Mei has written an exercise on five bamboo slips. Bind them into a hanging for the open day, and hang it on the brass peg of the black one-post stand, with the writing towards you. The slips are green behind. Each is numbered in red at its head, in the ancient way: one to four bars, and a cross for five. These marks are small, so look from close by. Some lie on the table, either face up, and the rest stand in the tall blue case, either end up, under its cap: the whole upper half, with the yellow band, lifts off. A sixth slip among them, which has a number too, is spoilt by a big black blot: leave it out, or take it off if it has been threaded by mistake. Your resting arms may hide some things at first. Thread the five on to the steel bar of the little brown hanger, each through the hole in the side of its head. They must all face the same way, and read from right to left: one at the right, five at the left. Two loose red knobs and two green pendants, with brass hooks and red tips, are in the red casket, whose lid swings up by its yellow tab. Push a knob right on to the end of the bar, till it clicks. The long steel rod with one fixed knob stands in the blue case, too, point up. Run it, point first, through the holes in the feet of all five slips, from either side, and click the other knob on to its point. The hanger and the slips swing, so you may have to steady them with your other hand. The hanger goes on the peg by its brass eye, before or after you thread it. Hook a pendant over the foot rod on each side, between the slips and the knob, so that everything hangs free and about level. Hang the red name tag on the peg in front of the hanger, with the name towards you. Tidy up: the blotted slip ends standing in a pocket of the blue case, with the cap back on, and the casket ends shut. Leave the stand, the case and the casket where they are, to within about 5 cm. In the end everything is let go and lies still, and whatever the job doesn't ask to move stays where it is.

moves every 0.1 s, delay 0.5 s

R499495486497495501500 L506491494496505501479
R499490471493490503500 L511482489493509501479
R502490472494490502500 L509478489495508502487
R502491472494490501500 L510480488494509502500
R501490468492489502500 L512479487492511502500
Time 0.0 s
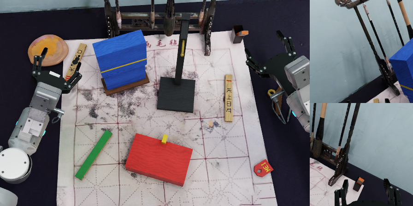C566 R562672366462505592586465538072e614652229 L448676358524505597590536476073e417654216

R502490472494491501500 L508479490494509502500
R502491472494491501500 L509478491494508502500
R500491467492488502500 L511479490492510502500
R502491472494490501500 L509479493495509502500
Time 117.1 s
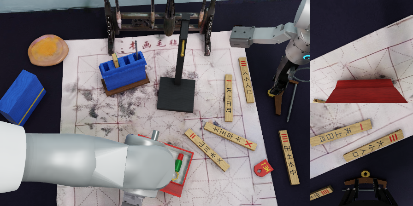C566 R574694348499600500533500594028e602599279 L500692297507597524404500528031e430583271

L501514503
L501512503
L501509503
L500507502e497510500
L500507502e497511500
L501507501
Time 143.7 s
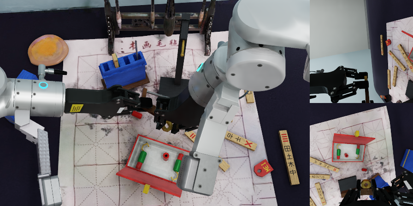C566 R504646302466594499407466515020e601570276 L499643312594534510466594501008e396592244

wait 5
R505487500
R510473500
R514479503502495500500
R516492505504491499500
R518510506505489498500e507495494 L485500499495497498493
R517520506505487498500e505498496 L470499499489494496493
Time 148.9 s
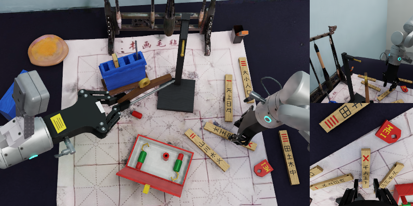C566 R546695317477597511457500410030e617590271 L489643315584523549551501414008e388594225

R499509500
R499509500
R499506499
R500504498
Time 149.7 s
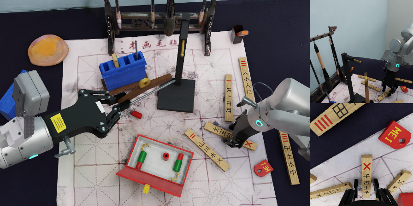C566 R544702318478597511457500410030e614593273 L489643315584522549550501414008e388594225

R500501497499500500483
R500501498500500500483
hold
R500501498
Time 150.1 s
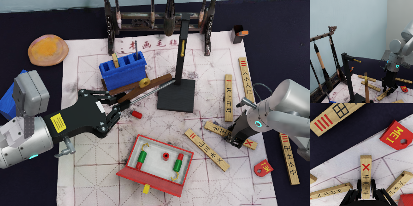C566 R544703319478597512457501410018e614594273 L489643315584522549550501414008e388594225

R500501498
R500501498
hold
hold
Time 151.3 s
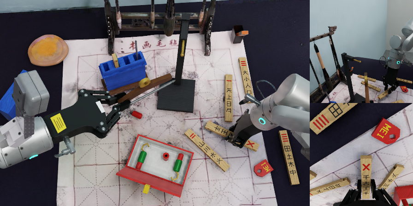C566 R543697317475596508454495412018e616592272 L489643315584522549550501414008e388594225

R496492506490513510490
R496493505489513509490
R496492505489512509490
R495492505490512510490
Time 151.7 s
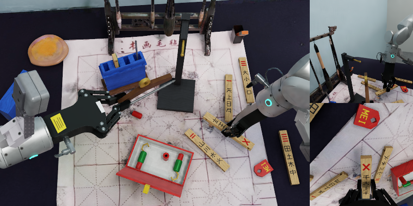C566 R541692318462593498441474423018e617592271 L489643315584522549550501414008e388594225

R495492505490513510490
R496493505489513509490e500501500
R496493505490513509490e500500500
R496492506491513509490
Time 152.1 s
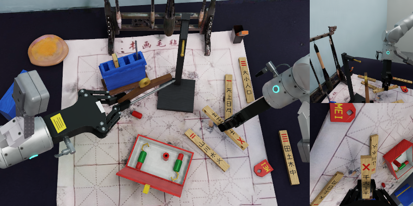C566 R538688319449585491434454441018e618595271 L489643315584522549550501414008e388594225

R496491506490513509490
R496493505489513509490
R495492505490512509490
R496493504490512509490
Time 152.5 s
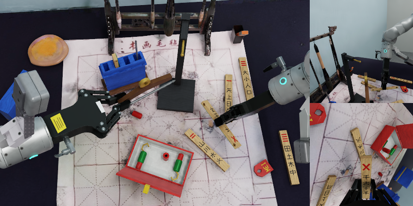C566 R535685320435575488433436463018e618597270 L489643315584522549550501414008e388594225

R496492504490513509490
R496492505490513509490
R495492504490513509490
R495494503490513509490
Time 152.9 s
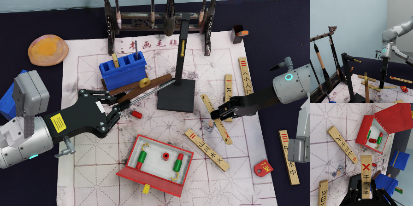C566 R532681322423564491438423487018e619599269 L489643315584522549550501414008e388594225

R496494502490513509490
R496494502490513509490
R498497501494507505490
hold
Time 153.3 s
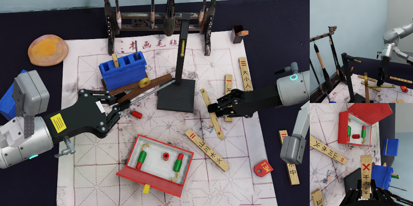C566 R530677324414551497449415510018e621601267 L489643315584522549550501414008e388594225

hold
hold
R499497502496506504490
R496494503491512507490
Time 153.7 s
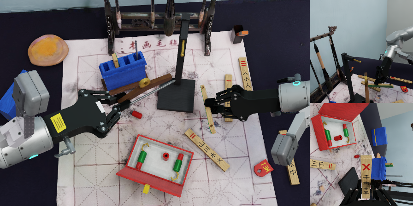C566 R527674325409540507463412531018e624602265 L489643315584522549550501414008e388594225

R496496501489513508490
R495495501490513509490
R496496501490513508490
R496495500489513508490
R496496500489513508490
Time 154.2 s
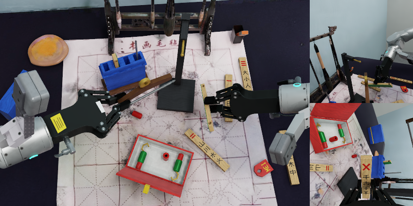C566 R527673326408537511470413538018e625603264 L489643315584522549550501414008e388594225

R495496499490513508490
R495496500490513508490
R495495500489513509490
R496496500489513509490
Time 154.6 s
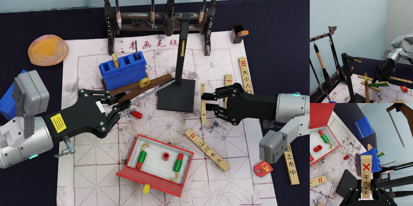C566 R525671327407528524489417555018e627604261 L489643315584522549550501414008e388594225

R495496500490513508490
R495496501490513508490
R495495500490513508490
R495496500490513508490e502509494
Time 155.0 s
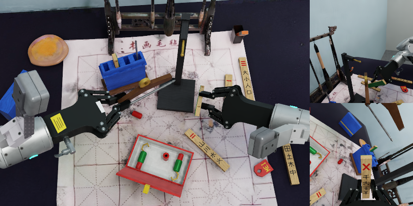C566 R523669328411523539511428568018e629605258 L489643315584522549550501414008e388594225

R494495500490513509490e501510495
R495496500489513509490
R494496500489513509490
R493495500490513509490
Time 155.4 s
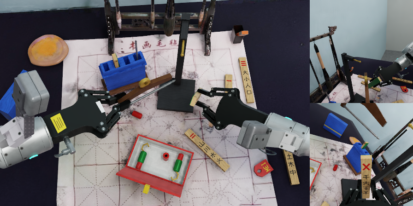C566 R522668329418520553534442574018e630607256 L489643315584522549550501414008e388594225

R493496500490512509490
R493496500490512509490
R493496500490513508490
R491496499490512508490
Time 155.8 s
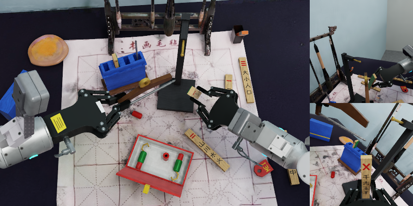C566 R520666330428520566555459573018e630611255 L489643315584522549550501414008e388594225

R490495499490512509490
R490496498493508507490
R489497496496504504490
R492499497497503502490
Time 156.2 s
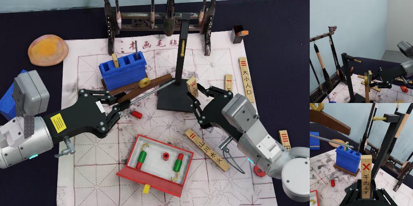C566 R519665331440523576573478564018e628614257 L489643315584522549550501414008e388594225

R491498497497503502490
R492498497498503503490
R493498498
R497500499
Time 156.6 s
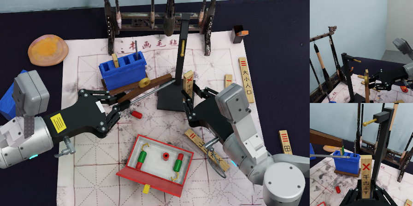C566 R517664331449527582584493554017e624617260 L489643315584522549550501414008e388594225

hold
hold
hold
R498499500500501499490
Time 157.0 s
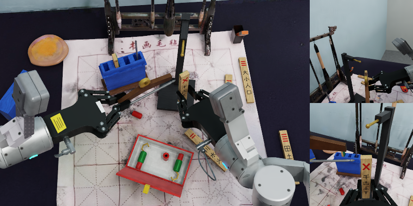C566 R514664329452529583586498551017e622619261 L489643315584522549550501414008e388594225

R497500499
R493500496
R492500495
R490500494
R489500494
R488500493
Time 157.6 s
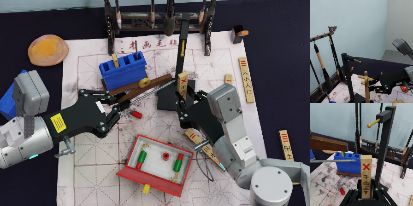C566 R513664329453529583587497550017e621620262 L489643315584522549550501414008e388594225

R489500493
R490500494
R494500496
R494500497
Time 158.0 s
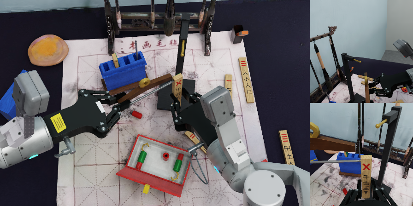C566 R511664328453529583587498550017e618621263 L489643315584522549550501414008e388594225

R494500496
R493500495
R493501496
R495501497
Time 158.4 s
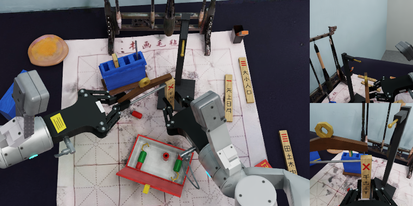C566 R507664326453529583587498550017e616623264 L489643315584522549551501414008e388594225

R498500499
hold
hold
R499500499500500500514
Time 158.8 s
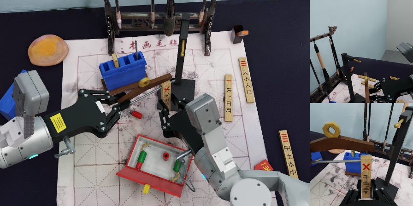C566 R505664324453529583587498550017e614624265 L489643315584522549551501414008e388594225

R499500499500500500510
R500500500500500500508
hold
hold
hold
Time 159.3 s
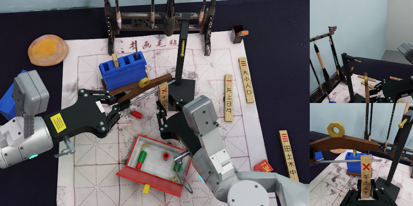C566 R504664324453529583587498550018e613624265 L489643315584522549550501414008e388594225

hold
hold
R507496487
R514492475
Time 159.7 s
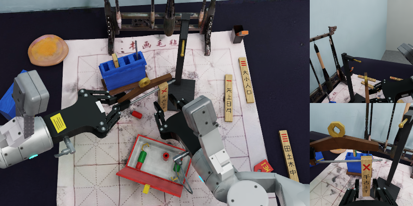C566 R504664324453529583587498550026e614624265 L489643315584522549550501414008e388594225

R513493474
R519506483494502498500
R526518488490503497500
R529519492491504497500e519498482
R529521494490505497500e517499482
R529523494489505498500
R529523495489505497500
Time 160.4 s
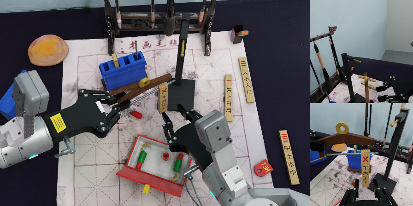C566 R509662316453530583587498550026e619623262 L489643315584522549550501414008e388594225

R518514498494503498500
R517512498494503498500
R524519496490504498500
R528522496489505497500
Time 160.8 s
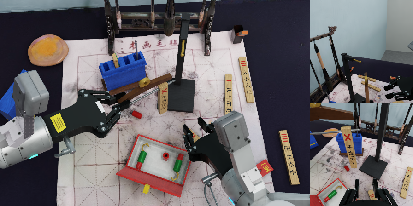C566 R520670313460544580590501545026e625621256 L489643315584522549550501414008e388594225

R518512499495503498500
R519510499494503498500
R527516496490505497500
R529514498490505497500
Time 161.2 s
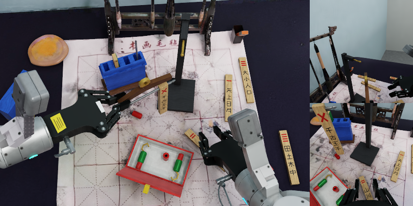C566 R529678311465556576592503539026e629619253 L489643315584522549550501414008e388594225

R530511498489505497500
R534510498489506496500
R528506500492505497500
R528504499490505497500
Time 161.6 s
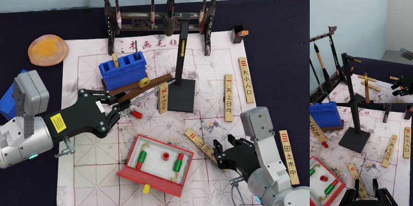C566 R538685309472566569594505534026e633616249 L489643315584522549550501414008e388594225

R533504497488506496500
R528500501492505497500e506494490
R528500500491505497500
R529503496489505497500
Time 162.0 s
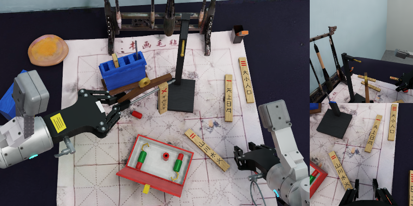C566 R551691308480578559596505526026e636612246 L489643315584522549550501414008e388594225

R527501499491505497500
R516499502496503498500
R513499502497502499500
R513500499495502499500
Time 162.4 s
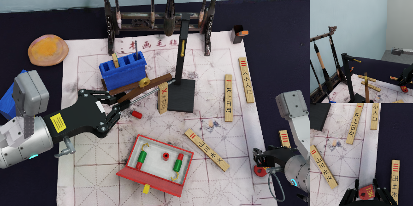C566 R562693306488588547598504519026e639608242 L489643315584522549550501414008e388594225

R514500501496503498500
R511500501497502498500
R509500500497501499500
R508499501498501499500
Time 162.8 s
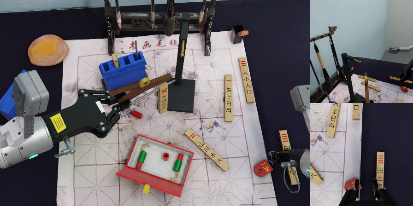C566 R571694305493593537599502514026e640606241 L489643315584522549550501414008e388594225

R508499501498502499500
R508499500497502499500
R508499501
R504499502
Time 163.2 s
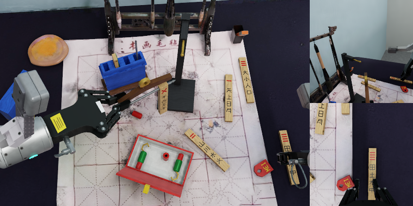C566 R575695304496595531599501511026e640606240 L489643315584522549550501414008e388594225

hold
hold
hold
R500506503
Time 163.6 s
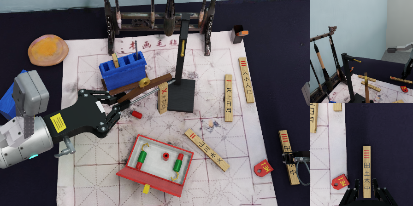C566 R579695303498596527600500509026e641605240 L489643315584522549550501414008e388594225

R500512505
R499515502
R499513501
R499510501
R499508501
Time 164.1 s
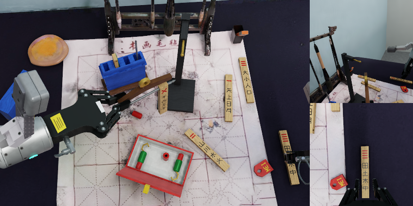C566 R579695304498596527600500509026e641605240 L489643315584522549550501414008e388594225

R499508500
R499509500
R499509500
R499506500
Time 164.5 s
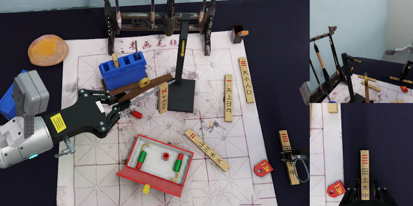C566 R579700306498596528600499509026e640607242 L489643315584522549550501414008e388594225

R500503499
hold
R500501499499500500473
R500501499499500500473
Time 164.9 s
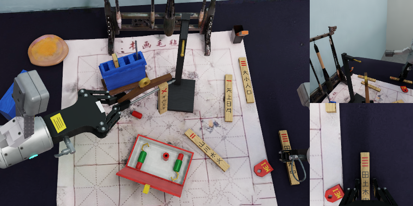C566 R579702306498596528600499509026e639608243 L489643315584522549550501414008e388594225

R500501499499500500483
R500501499500500500483
R499501499500500500483
hold
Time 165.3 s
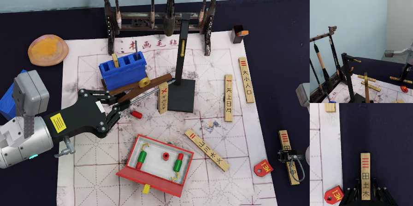C566 R579703307498596527600500509022e639608243 L489643315584522549550501414008e388594225

hold
hold
hold
R497484500501500500490
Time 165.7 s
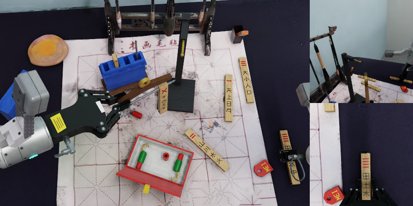C566 R579703307498596527600500509018e639608243 L489643315584522549550501414008e388594225

R494468501503499501490
R484468511511497503490
R476477514517495504490
R470483510518494505490
R471485508517494505490
R471485508516494505490
R471485509516495505490
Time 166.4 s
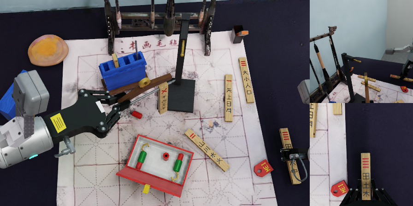C566 R577696307497595531600500510017e640607242 L489643315584522549550501414008e388594225

R470486509517494505490
R469486508517494505490
R469487507516494505490
R469487507516494505490
